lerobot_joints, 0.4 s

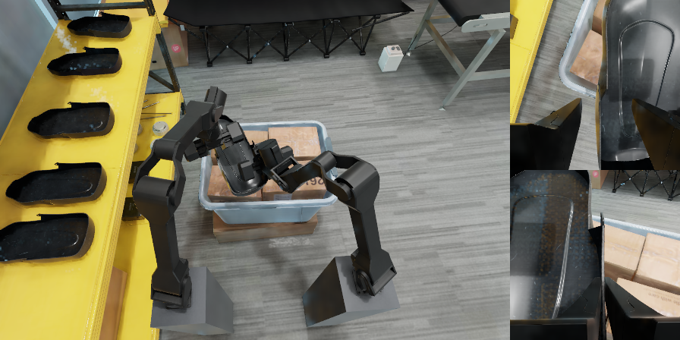R joints 34 121 54 30 10 11, 428 6 22, 74 31 -60, 35 -94 -5, 2. L joints -16 116 90 -52 -5 -35, 422 147 95, 24 2 -97, 33 -94 6, 43. Camera -125 36 860, 52 -1 -86, -7 -100 -3
{"right_j1.pos": 34.1, "right_j2.pos": 121.1, "right_j3.pos": 54.4, "right_j4.pos": 29.5, "right_j5.pos": 9.6, "right_j6.pos": 10.5, "right_grip.pos": 3, "left_j1.pos": -15.8, "left_j2.pos": 115.5, "left_j3.pos": 90.3, "left_j4.pos": -51.8, "left_j5.pos": -5.1, "left_j6.pos": -35.1, "left_grip.pos": 50}

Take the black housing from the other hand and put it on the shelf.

{"right_j1.pos": 34.0, "right_j2.pos": 121.2, "right_j3.pos": 54.5, "right_j4.pos": 29.6, "right_j5.pos": 9.6, "right_j6.pos": 10.6, "right_grip.pos": 0, "left_j1.pos": -17.1, "left_j2.pos": 117.3, "left_j3.pos": 85.4, "left_j4.pos": -46.5, "left_j5.pos": -7.7, "left_j6.pos": -36.5, "left_grip.pos": 50}
